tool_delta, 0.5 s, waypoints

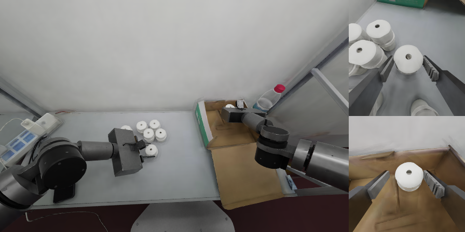R 293 513 377, 1 65 76, 100 0 -1, 56. L -79 525 168, 62 75 25, 39 -1 -92, 48. Camera 584, 3 84 54, 100 -4 0

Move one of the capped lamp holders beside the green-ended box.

R508479423505505498501 L541516495499500501488
